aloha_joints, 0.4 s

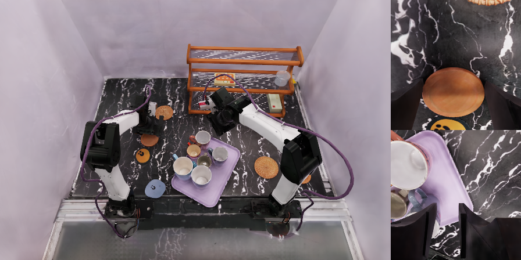R joints 37 97 82 -50 0 2, 302 -83 134, 33 25 -91, 56 -83 -2, 26. L joints -8 104 63 -27 0 0, 365 254 17, 37 -6 -93, -14 -99 0, 87. Camera -185 0 942, 52 3 -85, 0 -100 -3
[-0.146, 1.819, 1.102, -0.467, 0.006, -0.005, 0.97, 0.641, 1.696, 1.435, -0.881, -0.003, 0.036, 0.29]

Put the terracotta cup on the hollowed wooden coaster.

[-0.144, 1.768, 1.022, -0.477, 0.010, -0.003, 0.97, 0.699, 1.836, 1.599, -0.938, -0.018, -0.039, 0.29]
